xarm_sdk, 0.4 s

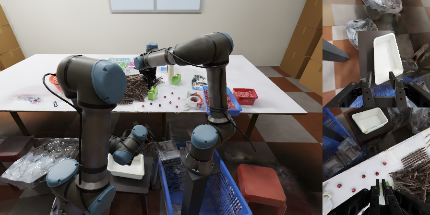R 612 -204 174, 5 10 -99, 72 69 11, 10. L 206 43 -65, 33 21 -92, 85 -50 19, 50. Camera -499 77 782, 78 -26 -57, -32 -95 0
right.set_servo_cartesian([612.0, -203.7, 173.9, 173.9, -2.3, 133.9])
right.set_gripper_position(101)
left.set_servo_cartesian([206.4, 42.6, -65.2, 168.5, -20.0, 63.6])
left.set_gripper_position(485)

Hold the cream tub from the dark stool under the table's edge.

right.set_servo_cartesian([656.4, -171.3, 129.8, 179.5, -0.1, 157.7])
right.set_gripper_position(100)
left.set_servo_cartesian([223.1, 67.2, -178.5, 168.5, -20.0, 65.1])
left.set_gripper_position(487)
